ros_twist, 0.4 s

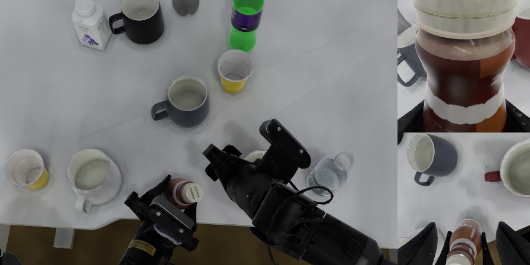R 223 -61 203, 48 23 -84, -47 -74 -48, 51. L 211 26 79, 85 -31 -42, -48 -80 -37, 57. Camera 20 -22 891, 36 2 -93, 6 -100 0

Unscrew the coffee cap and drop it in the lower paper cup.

right_twist: {linear: {x: -0.057, y: 0.069, z: 0.024}, angular: {x: 0.25, y: 0.64, z: -0.38}}
right_gripper: {position: 0.050}
left_twist: {linear: {x: 0.003, y: 0.000, z: -0.014}, angular: {x: 0.00, y: 0.00, z: 0.00}}
left_gripper: {position: 0.016}
